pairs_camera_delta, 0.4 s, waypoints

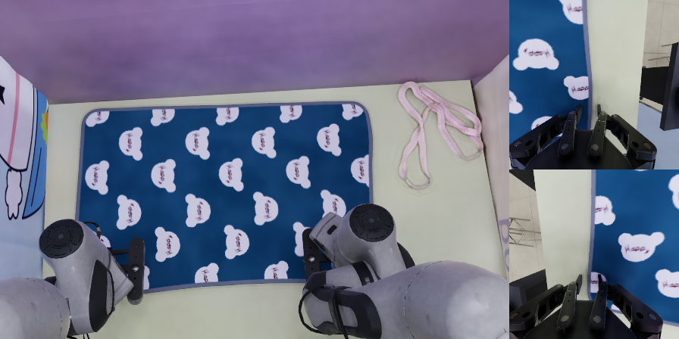R 187 235 1184, 1 43 90, -4 -90 43, 37. L -300 257 1179, 1 43 90, 4 90 -43, 38. Camera 1223, 0 -27 -96

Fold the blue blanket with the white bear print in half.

R: position x=+0 y=+0 z=+3 rotation rx=+0.2 ry=-0.1 rz=+0.0 grip=+1 | L: position x=+0 y=+0 z=+4 rotation rx=+0.1 ry=-0.1 rz=+0.1 grip=-1
